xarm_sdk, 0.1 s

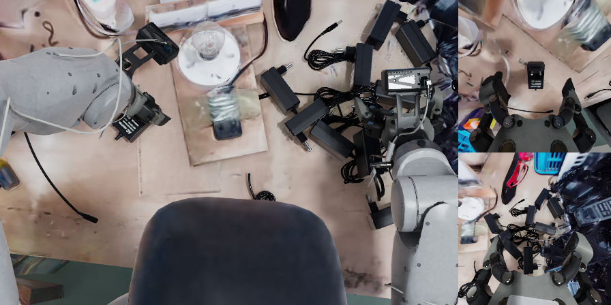R 452 -243 171, 78 12 -61, 16 -99 1, 121. L 429 183 90, 21 -17 -96, -62 -79 0, 109. Camera 142 0 1280, 17 2 -99, 10 -100 0
right.set_servo_cartesian([452.1, -243.4, 171.0, 178.8, -52.3, 10.1])
right.set_gripper_position(850)
left.set_servo_cartesian([428.6, 183.1, 89.9, 179.9, -15.6, -38.0])
left.set_gripper_position(767)

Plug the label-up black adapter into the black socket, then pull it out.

left.set_servo_cartesian([427.9, 181.3, 63.1, 179.6, -15.1, -38.4])
left.set_gripper_position(479)
